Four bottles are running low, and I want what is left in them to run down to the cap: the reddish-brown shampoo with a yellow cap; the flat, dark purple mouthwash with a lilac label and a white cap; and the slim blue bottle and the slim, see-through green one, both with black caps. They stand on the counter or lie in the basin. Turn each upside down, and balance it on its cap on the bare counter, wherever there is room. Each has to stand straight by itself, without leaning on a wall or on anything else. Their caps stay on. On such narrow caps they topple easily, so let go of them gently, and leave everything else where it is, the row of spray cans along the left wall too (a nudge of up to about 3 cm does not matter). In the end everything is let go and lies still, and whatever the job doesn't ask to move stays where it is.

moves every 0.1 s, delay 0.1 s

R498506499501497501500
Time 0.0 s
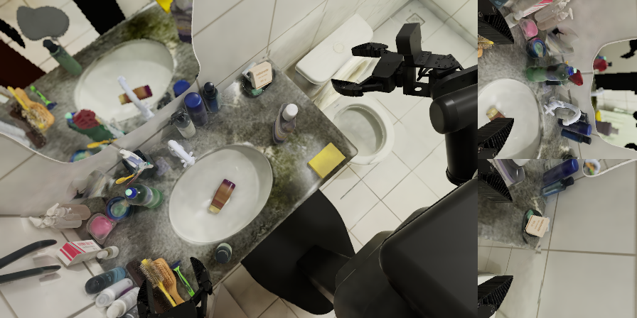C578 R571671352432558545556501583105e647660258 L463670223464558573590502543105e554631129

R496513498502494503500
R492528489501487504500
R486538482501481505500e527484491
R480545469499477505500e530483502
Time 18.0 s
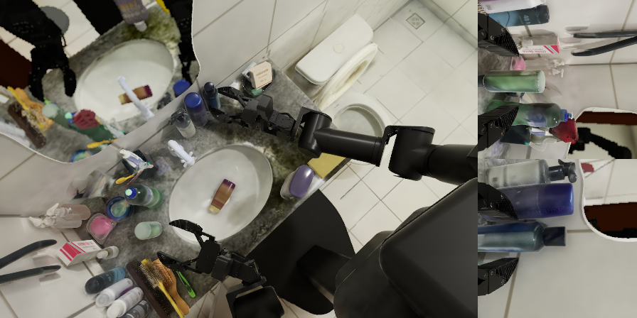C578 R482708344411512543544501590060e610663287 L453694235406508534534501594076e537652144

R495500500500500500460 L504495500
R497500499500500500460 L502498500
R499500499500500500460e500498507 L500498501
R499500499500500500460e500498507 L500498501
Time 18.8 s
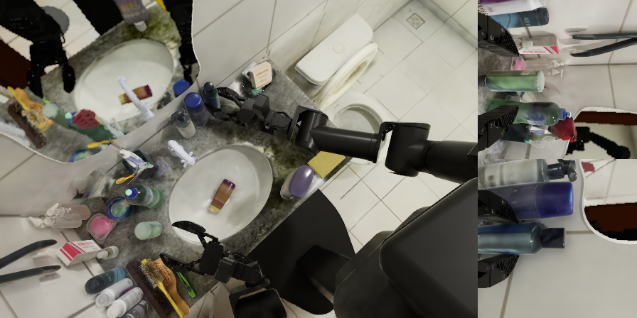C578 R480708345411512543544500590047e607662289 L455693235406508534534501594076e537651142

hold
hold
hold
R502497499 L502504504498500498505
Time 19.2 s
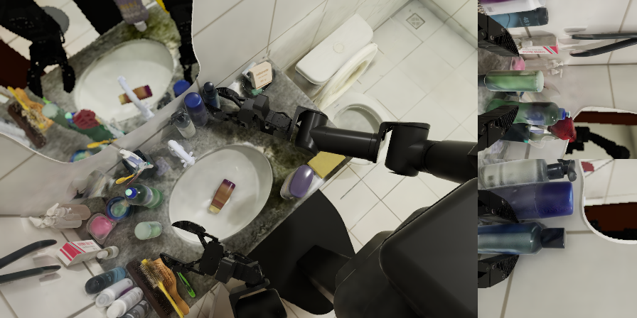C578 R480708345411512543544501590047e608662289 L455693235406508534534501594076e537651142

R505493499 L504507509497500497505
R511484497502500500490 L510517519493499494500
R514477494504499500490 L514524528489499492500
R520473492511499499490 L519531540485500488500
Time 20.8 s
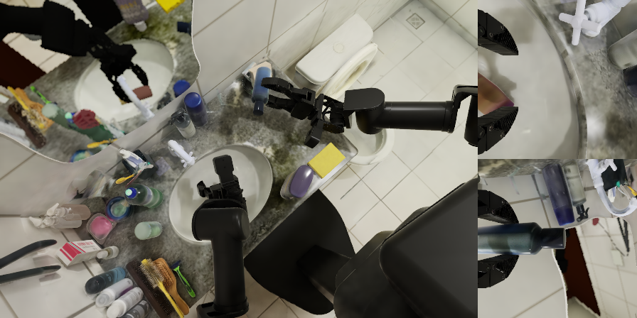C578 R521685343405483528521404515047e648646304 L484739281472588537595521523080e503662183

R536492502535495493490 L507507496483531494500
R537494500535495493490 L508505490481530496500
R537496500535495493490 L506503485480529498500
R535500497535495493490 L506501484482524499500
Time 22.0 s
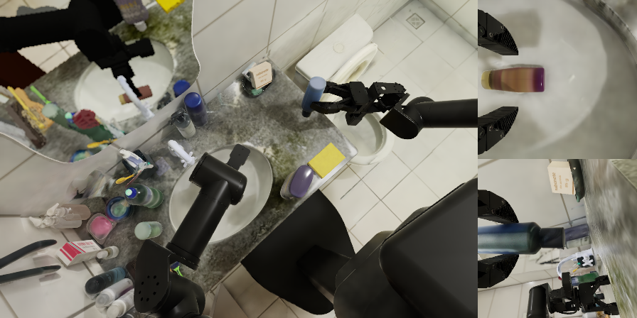C578 R557689335401489495507482402047e660638302 L492742272499600500587501451080e475639212

R506525489514504501490
R503517495508502501490
R501511500503502501490 Le496493505
R500503503 Le496493505
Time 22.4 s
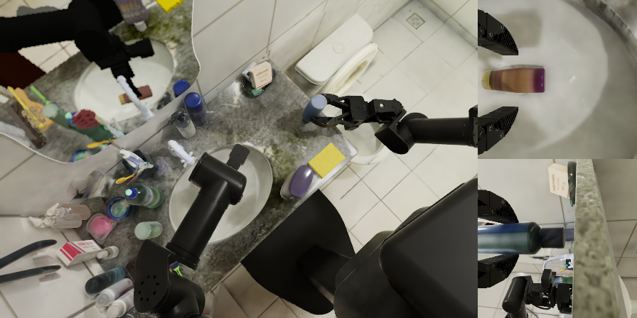C578 R559697331401488497503499400047e655647295 L493742272499600500587501451080e475639212

L496499501
hold
L502500499
hold
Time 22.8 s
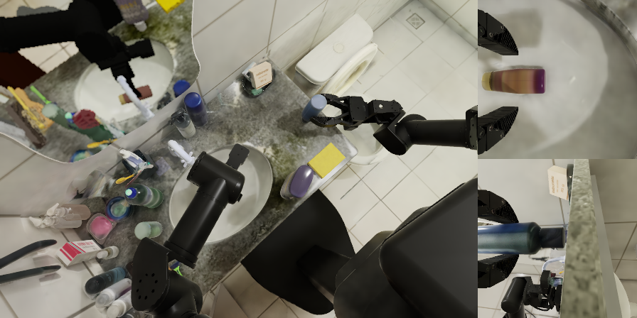C578 R559698331401488498502500400047e653649294 L492742272499600500587501451080e474637213

hold
hold
hold
hold
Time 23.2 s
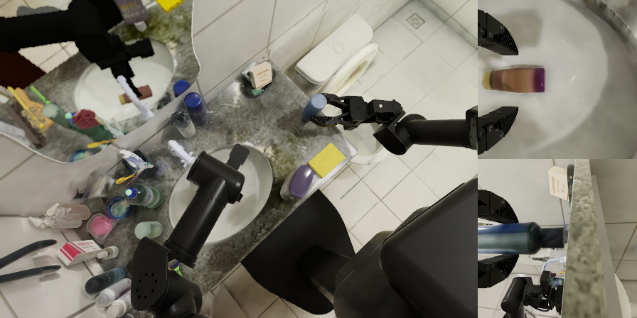C578 R559698331401488498502500400047e653649294 L492742272499600500587501451080e474637213

R500502500
R500504500
R499507500
R499509500
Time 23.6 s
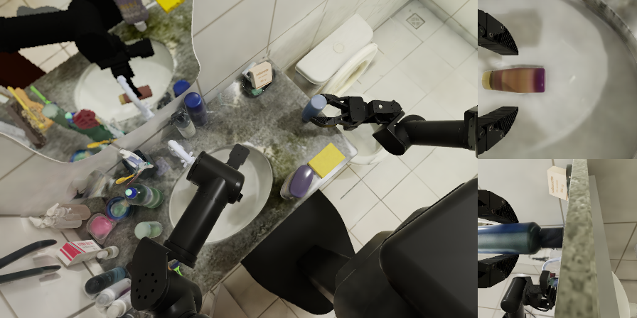C578 R559699331401488498502500400047e652650294 L492742272499600500587501451080e474637213

R500509500
R500509500499500500490
R500506501
R499503501
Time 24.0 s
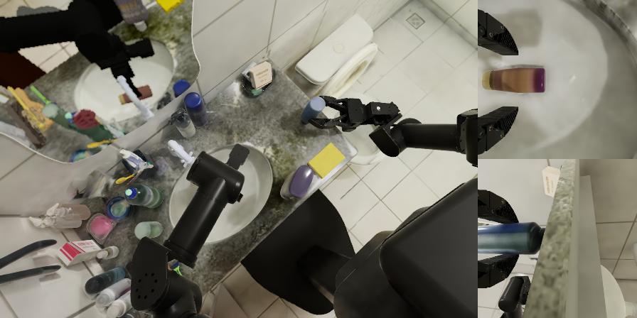C578 R559702331401487498502499400047e649652293 L492742272499600500587501451080e474637213

R500503500500500500531
R500503500500500500531
R500503500499500499528
R500501500500500499513
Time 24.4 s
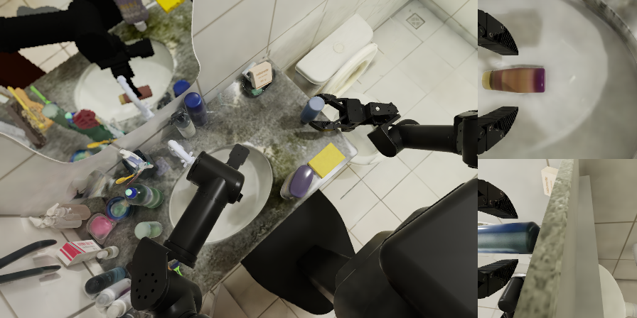C578 R559702332401487498502499400069e648653292 L492742272499600500587501451080e474637213

R500501498
R500502498
hold
hold
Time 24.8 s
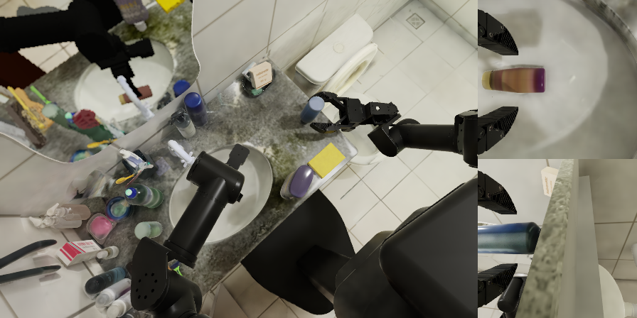C578 R559703331401487498502499400077e648653292 L492742272499600500587501451080e474637213

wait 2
R503500500 L500503499
R506500500 L500505499
R512500500 L499512499
R517500501 L500517499499500500500
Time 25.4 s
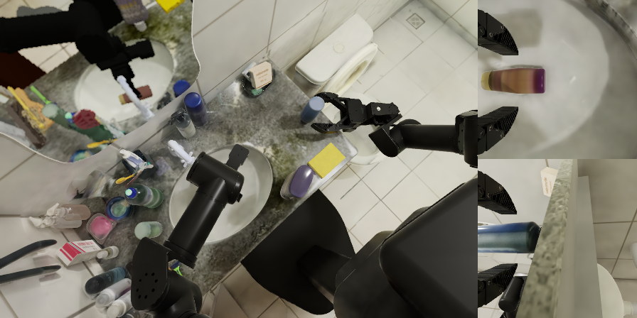C578 R561703331401487498502499400077e649653292 L492744272499600501587501451080e474637213

R524500502 L501523497e507504509
R527499502 L501526498498500500500e509505510
R525498501 L498524497
R521497501 L499520499
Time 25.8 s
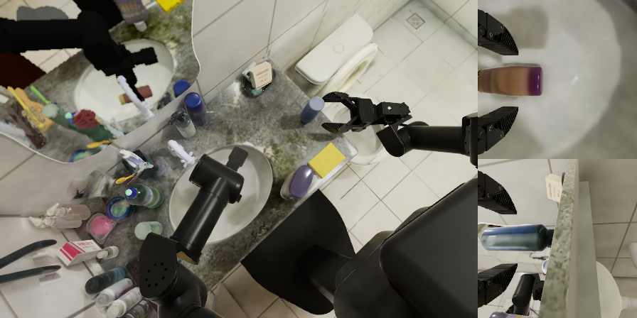C578 R569703331401487498502499400077e652652291 L491752272499600499587501451080e477639216

R514496501 L501515497
R508496501 L502509498
R503497500 L502505499500500501460
R501498500 L501503500500500501460
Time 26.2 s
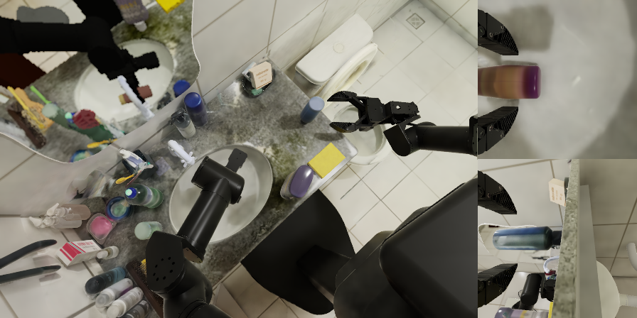C578 R575702332401488498502499400077e654650291 L491757271498600499587501451077e479641217

L502501500499500500460
L501500500500500500460
L501500500500501500460
L501500500500501500460
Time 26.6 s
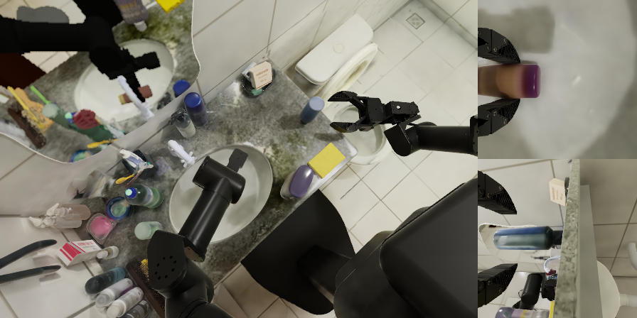C578 R575701332401488498502499400077e655650291 L491758271498600498587501452053e480641217

L501500500500500500460
hold
hold
L502495501
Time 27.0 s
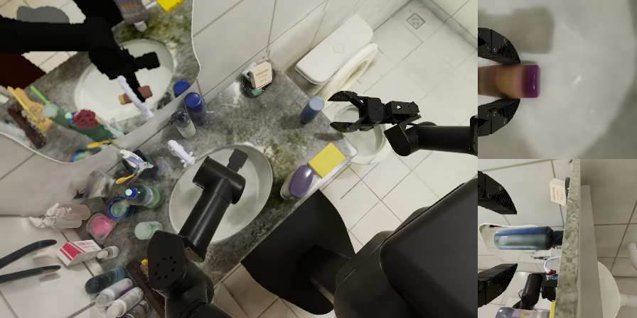C578 R575701332401488498502499400077e655650291 L491758271497600498587501451053e479641217

L502491502
L506479508505502497490
L507469513510503495490
L515458522518504491490
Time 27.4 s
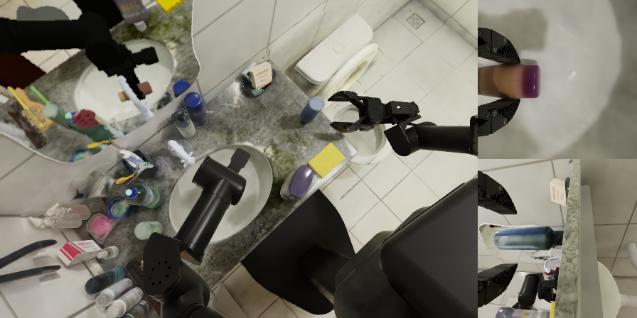C578 R575701332401488498502499400077e655650291 L494753272500600502586501450053e476639214

L522450528524505488490
L523445532528505485490
L522444535530505484490
L518443535530503483490
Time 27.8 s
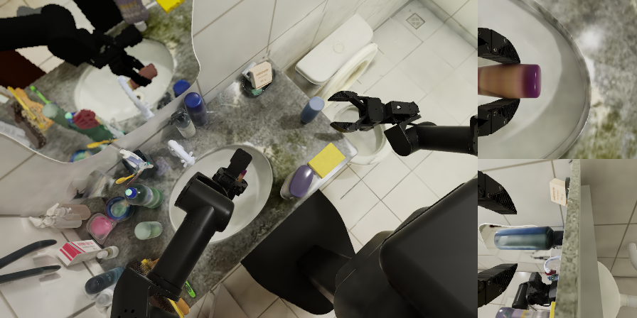C578 R575701332401488498502499400077e655650291 L502733285520591536583504444053e467634197

L516443536529500481490e501502459
L510447540528496481490e509512469
L508451542528493481490
L507460543528489483490
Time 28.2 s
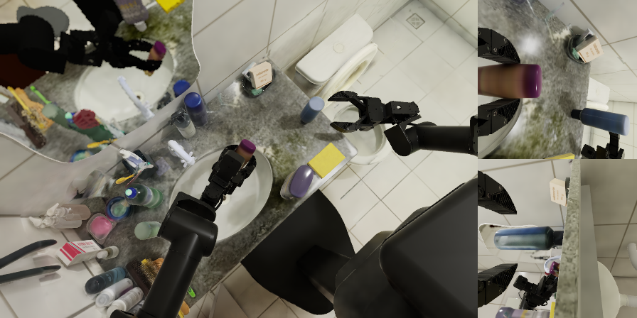C578 R575701332401488498502499400077e655650291 L510709302540560569585505447053e468635183

L510467544529486483490
L515480540527487485490
L513492535524487487490
L509502526517489490490e549539521
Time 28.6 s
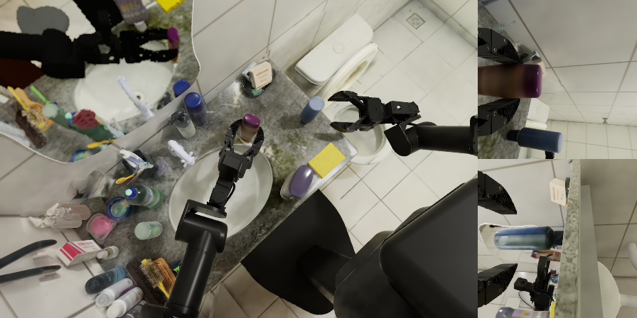C578 R575701332401488498502499400077e655650291 L515696320535517592593503464053e479648185

L507509518512491493490e544530520
L499510510506494497490
L499511504
L496505501
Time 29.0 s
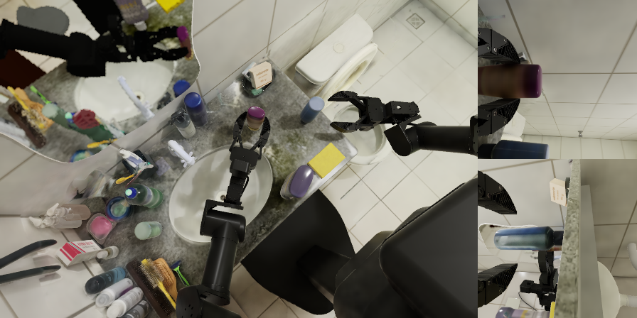C578 R575701332401488498502499400077e655650291 L518698326526501597597500474053e493658193

hold
L499498501
L499498501
L499498500
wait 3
L499502500
L499504500
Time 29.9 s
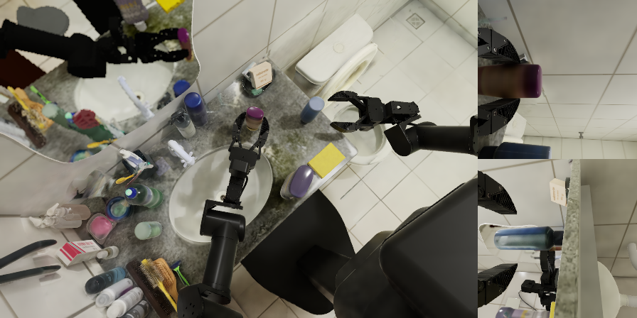C578 R575701332401488498502499400077e655650291 L517699326526500597597500474053e494659193

L500510500
L501512500
L501512500500500499490
L500511500
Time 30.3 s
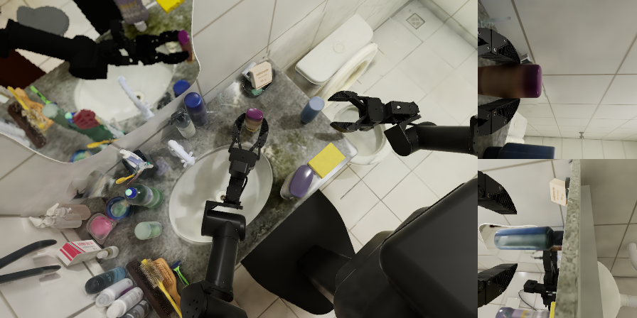C578 R575701332401488498502499400077e655650291 L517702326526500597597500474053e496660195

L499508500
L499505500
L499502500500500500532
L500502500500500500532
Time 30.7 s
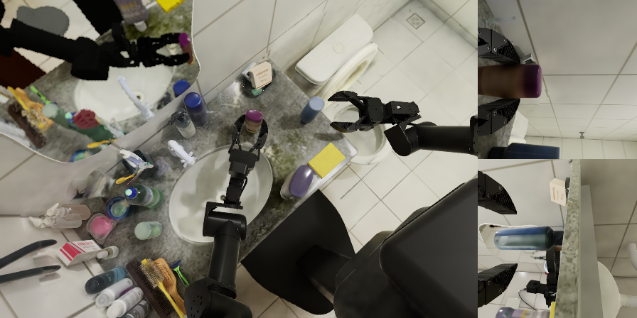C578 R575701332401488498502499400077e655650291 L517704326526500597597500474054e498660197

L500502500500500500529
L500502500499500500515
L500502500499500500505
L500502500
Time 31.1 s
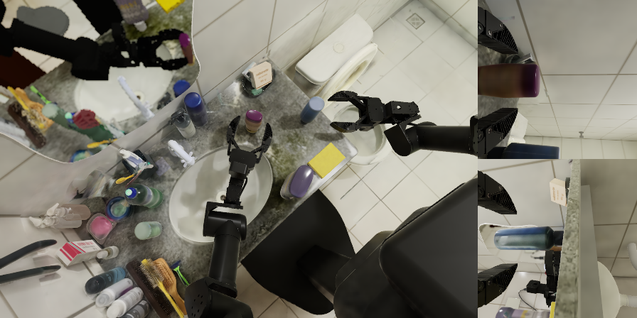C578 R575701332401488498502499400077e655650291 L517704326526499597597500474084e498660197

L500502500
hold
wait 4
L499500496
L498499493
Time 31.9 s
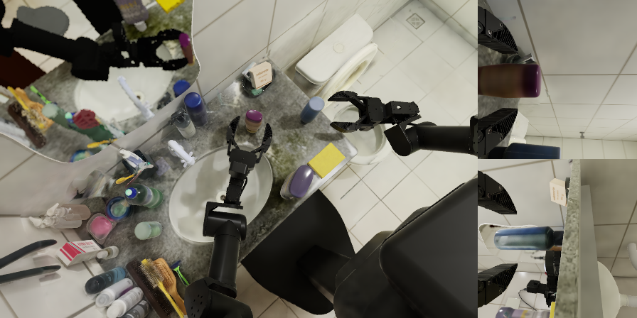C578 R575701332401488498502499400077e655650291 L517705326526500597597500474084e498660196

L495498484
L495497477
L494496473
L496494474
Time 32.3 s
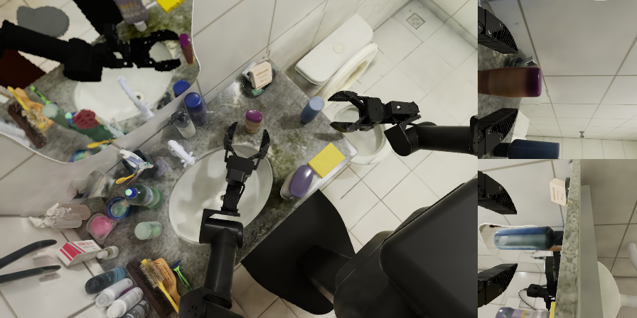C578 R575701332401488498502499400077e655650291 L515703320526500597597500474084e495659191

L497494482
L499495488
L500496495
L500500497
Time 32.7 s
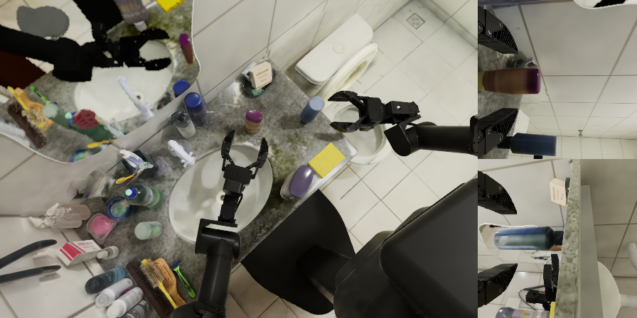C578 R575701332401488498502499400077e655650291 L513701314526500597597500474084e492657184

hold
hold
hold
hold
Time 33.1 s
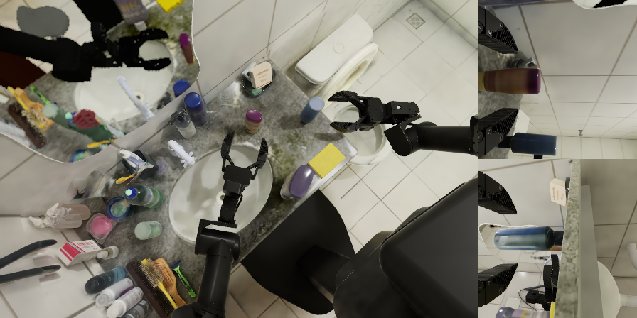C578 R575701332401488498502499400077e655650291 L513701313526500597597500474084e492657184

hold
hold
hold
hold
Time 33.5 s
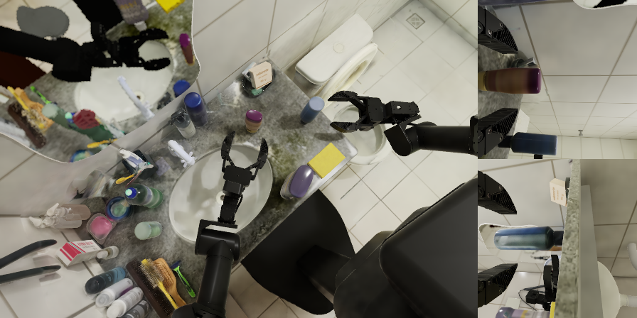C578 R575701332401488498502499400077e655650291 L513701313526500597597500474084e492657184

hold
hold
hold
hold
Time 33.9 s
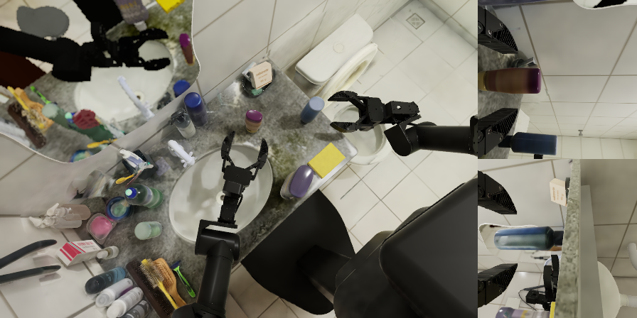C578 R575701332401488498502499400077e655650291 L513701313526500597597500474084e492657184

done
